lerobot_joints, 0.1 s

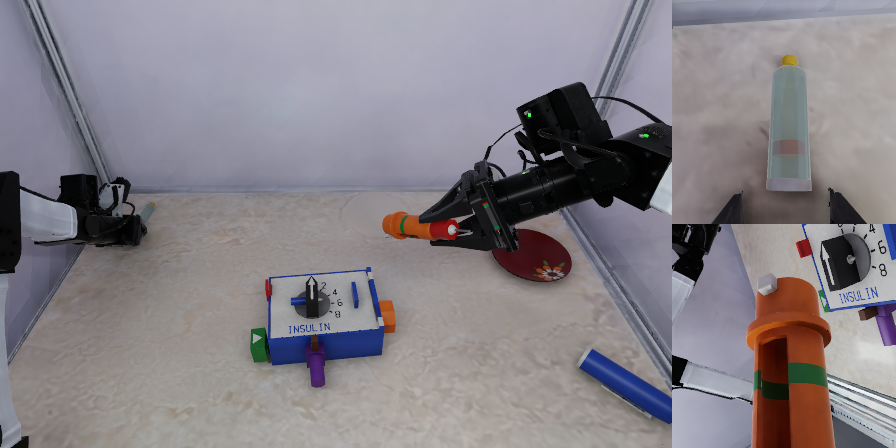R joints 29 81 78 -42 -41 67, 264 -115 296, 13 84 -53, -27 -49 -83, 32. L joints 9 132 85 6 10 8, 583 471 21, 75 -5 -66, -6 -100 1, 46. Camera -169 10 665, 77 0 -64, 0 -100 0
{"right_j1.pos": 29.3, "right_j2.pos": 81.2, "right_j3.pos": 78.1, "right_j4.pos": -41.7, "right_j5.pos": -40.6, "right_j6.pos": 67.5, "right_grip.pos": 33, "left_j1.pos": 9.3, "left_j2.pos": 132.2, "left_j3.pos": 84.6, "left_j4.pos": 6.1, "left_j5.pos": 9.9, "left_j6.pos": 7.8, "left_grip.pos": 48}

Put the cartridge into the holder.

{"right_j1.pos": 29.3, "right_j2.pos": 81.2, "right_j3.pos": 78.1, "right_j4.pos": -41.7, "right_j5.pos": -40.6, "right_j6.pos": 67.5, "right_grip.pos": 0, "left_j1.pos": 8.8, "left_j2.pos": 134.7, "left_j3.pos": 88.5, "left_j4.pos": 5.6, "left_j5.pos": 10.4, "left_j6.pos": 8.7, "left_grip.pos": 49}
